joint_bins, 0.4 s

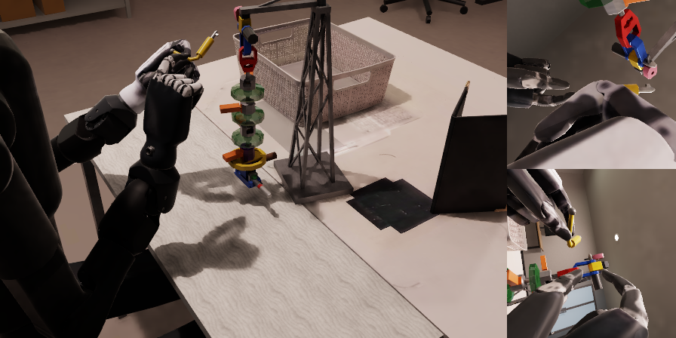R joints -12 4 25 -15 -88 7 -49, 348 3 307, 81 48 35, -30 -18 94, 24, tips 6 95 170, 8 142 179, -12 101 122, -23 102 121, -37 101 123. L joints -13 13 -27 -30 -1 2 25, 368 59 293, 8 -81 58, 77 42 48, 4, tips 29 117 161, 30 148 164, 30 111 106, 50 114 101, 65 118 97. Camera 47 -779 683, 39 72 -58, 88 -48 -1

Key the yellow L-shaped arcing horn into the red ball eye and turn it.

128 128 128 128 128 128 128 85 128 128 128 128 128 128 128 128 128 128 128 128 128 128 128 131 94 118 127 125 130 141 0 128 128 128 128 128 128 128 128 128 128 128 128 128 128 128
